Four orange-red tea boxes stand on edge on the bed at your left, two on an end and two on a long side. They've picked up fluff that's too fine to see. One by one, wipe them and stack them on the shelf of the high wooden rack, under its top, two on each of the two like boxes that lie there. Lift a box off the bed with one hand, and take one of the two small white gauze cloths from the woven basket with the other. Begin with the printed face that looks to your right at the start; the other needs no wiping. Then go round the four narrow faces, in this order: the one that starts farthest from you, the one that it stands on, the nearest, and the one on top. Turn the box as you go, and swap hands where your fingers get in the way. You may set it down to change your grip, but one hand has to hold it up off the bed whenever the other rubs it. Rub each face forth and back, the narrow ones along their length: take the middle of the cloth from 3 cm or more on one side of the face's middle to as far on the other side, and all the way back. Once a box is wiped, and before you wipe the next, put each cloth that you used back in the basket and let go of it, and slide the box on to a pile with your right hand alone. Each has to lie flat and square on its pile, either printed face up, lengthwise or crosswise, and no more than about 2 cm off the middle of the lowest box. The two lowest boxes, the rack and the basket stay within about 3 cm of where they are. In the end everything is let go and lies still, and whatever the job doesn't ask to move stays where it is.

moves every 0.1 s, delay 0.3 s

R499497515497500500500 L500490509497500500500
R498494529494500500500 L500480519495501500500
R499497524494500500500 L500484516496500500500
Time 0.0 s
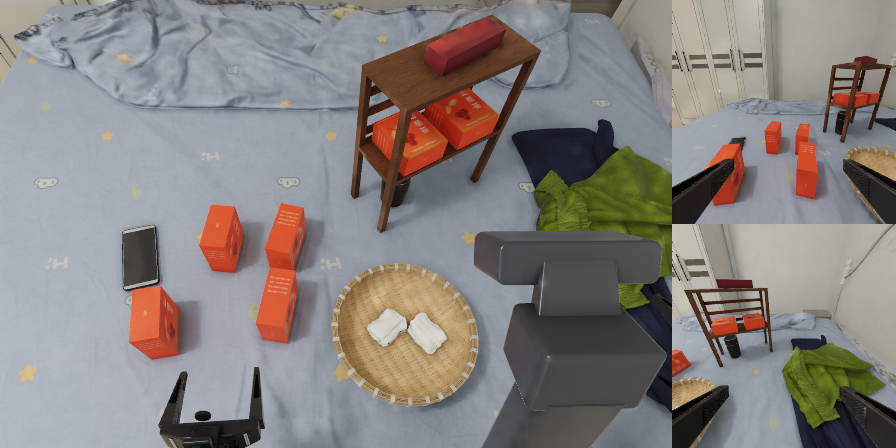C558 R631639311492547588600501509094 L466658289494529596600500506094

R499503526493500499500 L503490519494502500500
R500504532493501499500 L500488525493500500500
R497504538492500500500 L501484530493501500500
R497508538491500500500 L503490533492502500500
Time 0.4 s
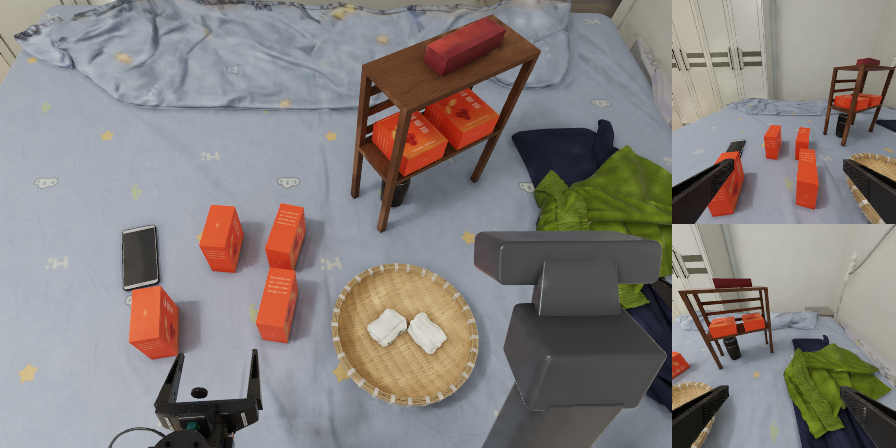C558 R630636319492552585600501508094 L466652294494533594600500507094

R498511539491500499500 L504493535493502499500
R498513537491500499500 L501496535493501500500
R490518529490499499472 L492500536493497502500
R483521522489497498472 L499502538493500500500
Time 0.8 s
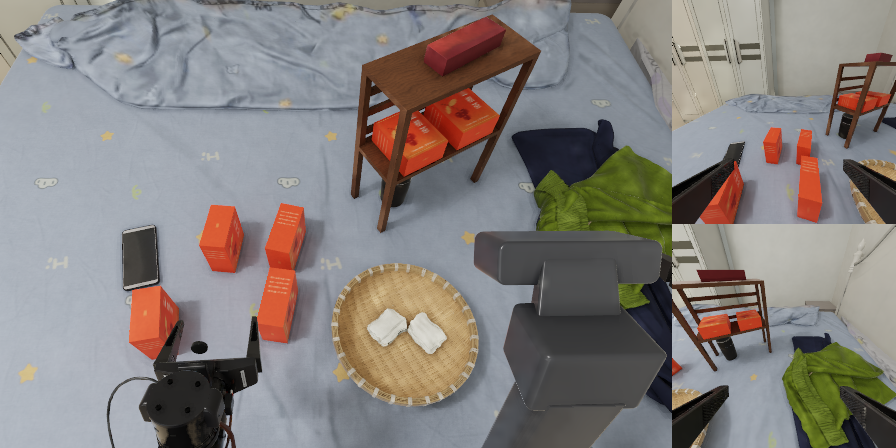C558 R629636332492557582600501509094 L467646305496539592600500505094

R480521517489495499484 L500504535493500500500
R475522511489495498500 L502508535493501500500
R471523506488495497500 L502510536494501500500
R468523504488493497500 L502512535494501500500
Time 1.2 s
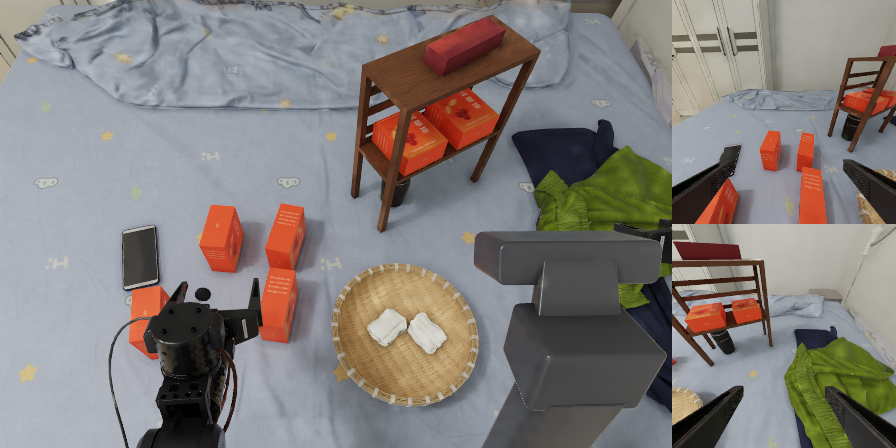C558 R623642343491568573599499512067 L465644320494546588600501506094

R468523502488493497500 L504517525492502500487
R467524498488493496500 L506520517491503500487
R466524496488493496500 L508521513490503500493
R476518498491495498500 L506515508493502500500
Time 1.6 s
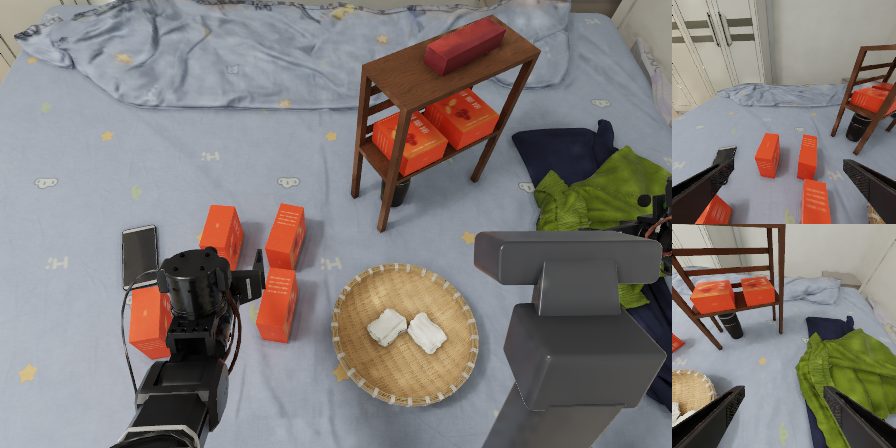C558 R612649344490578562598497520067 L465647332495553585600501505089

R476517497491495497500 L508517504492503501500
R472519494490495495500 L509521500490504501500
R466522492489493495500 L511524500489505500500
R476518494491495497500 L508518500492504500500
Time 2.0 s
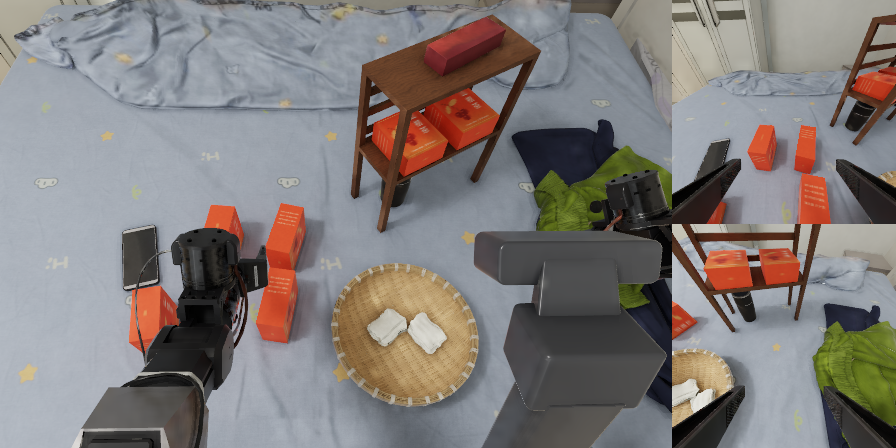C558 R602656342490585552596495527067 L467654335497562579600501503082

R477518494492495496500 L509519498492504501500
R473520492491495495500 L511522496491504501500
R467523490489493495500 L513526494489505500500
R477519493491495496500 L509519496491504500500
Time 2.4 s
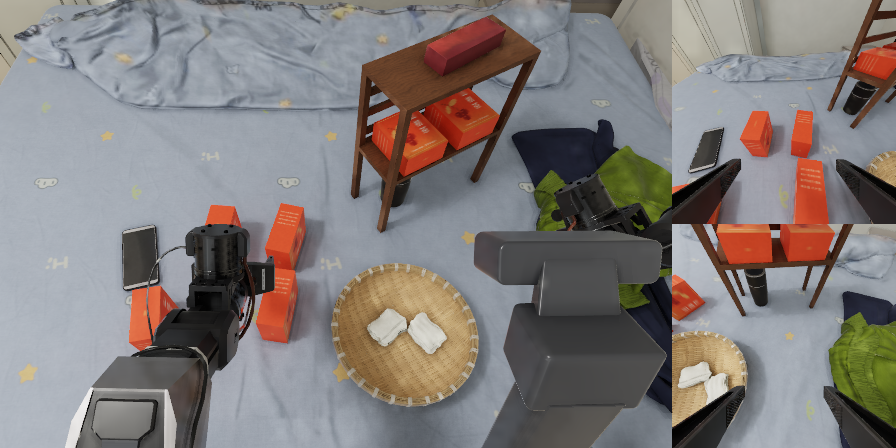C558 R592662339491591541593493535067 L470661335500571571600502498082

R478519493492496496500 L508519496492504500500
R475521490491495495500 L510521495492504500500
R469524488490493495500 L512526493489505501500
R478520491492495496500 L509520494492504501500
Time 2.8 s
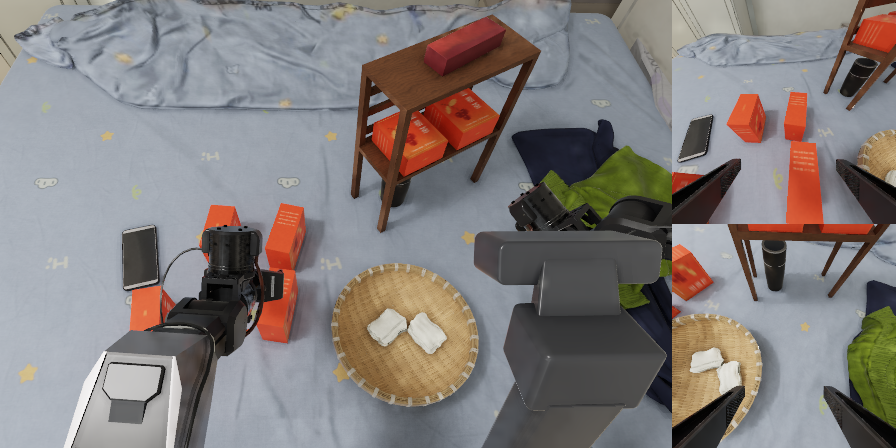C558 R582668336493595530590493542067 L473669333502578562600502494082

R479520491493496496500 L508518496494503500500
R476523489492496495500 L507519497494503500500
R471526488491494495500 L508523496493504500500
R480522490493495496500 L507519496494503500500
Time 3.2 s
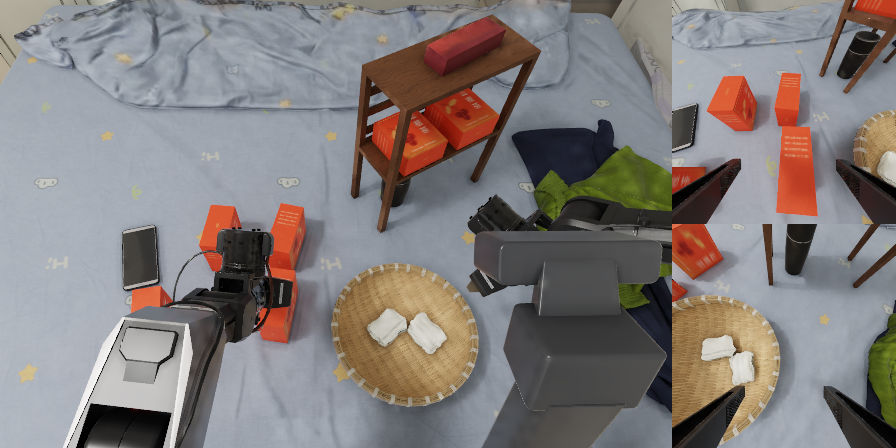C558 R573674332497598521587492549067 L476676331505585553599501490082

R482524491494497496500 L505516500496502500500
R480526489493497496500 L504515504
R476530487493495496500 L503516505
R484525489494496496500 L502513502
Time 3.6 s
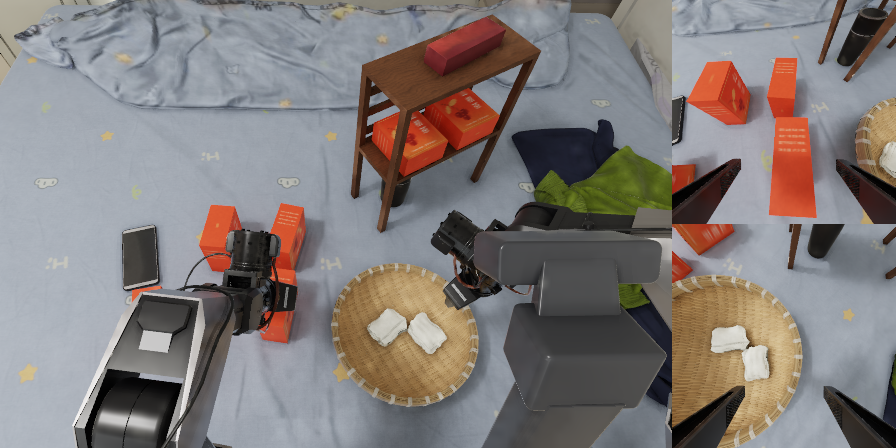C558 R564682328501599512583492555067 L478683331506588548599501487082

R487528490495497496500 L502508499
R488530491496498496500 L502503499
R489529491496498497500 L502502499
R490527492496498497500 L501501499
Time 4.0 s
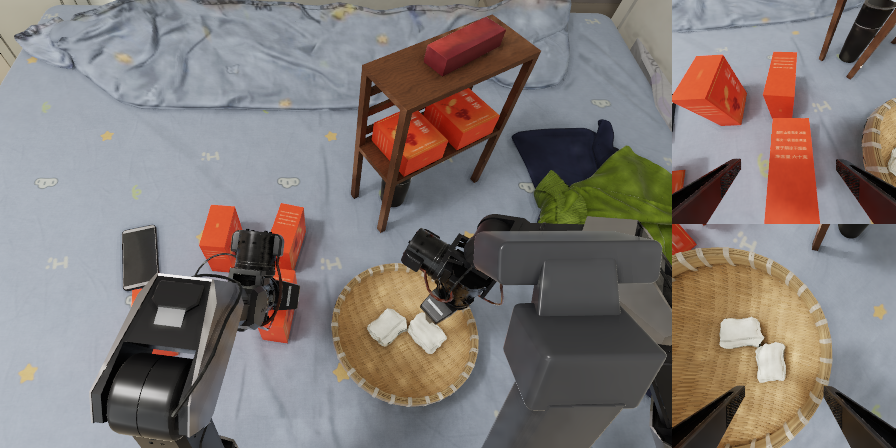C558 R557690324505600506579493560067 L478687333506588547599500487082

R494517496497499498500 L501501499
R498515498 L501501499
R501514499
R502514499
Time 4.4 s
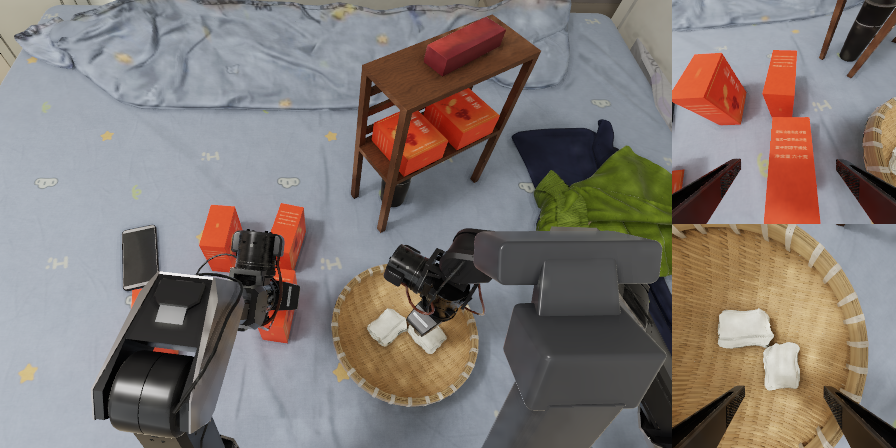C558 R553699322507600503578493563067 L478687333506588547599500487082

R503513499
R503512500
R503511500
R503511499
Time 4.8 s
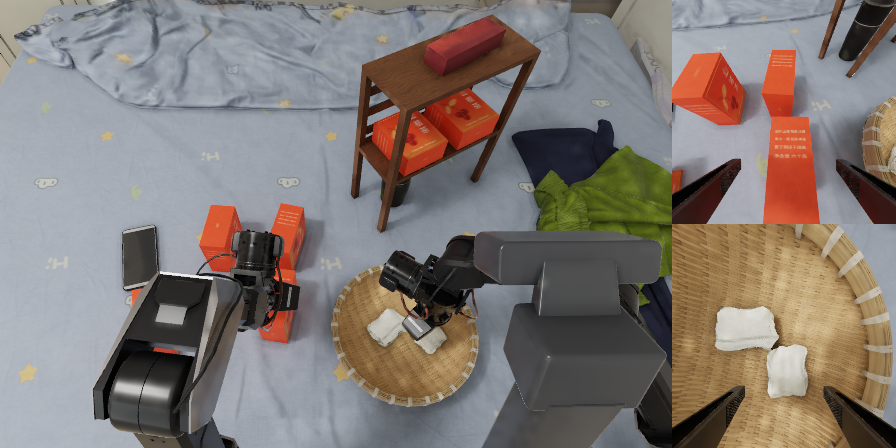C558 R552703321507600503577493563067 L479687333506588547599500486082

R503511499
R503508500
R502505500
R501503500
